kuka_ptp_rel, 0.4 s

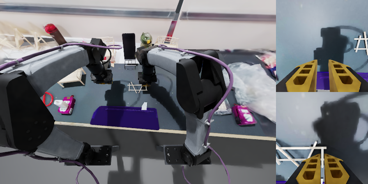R joints 25 126 95 -60 0 25, 375 -54 26, 0 0 -100, 0 -100 0, 3. L joints -9 103 77 -56 0 -9, 354 172 90, 14 -2 -99, -1 -100 2, 18. Camera 50 -1 563, 46 0 -89, -1 -100 0

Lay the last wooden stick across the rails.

R: GRIP(0.0)
L: PTP_REL {A1 -0.02, A2 0.10, A3 0.14, A4 -0.04, A5 0.00, A6 -0.03}
L: GRIP(17.5)
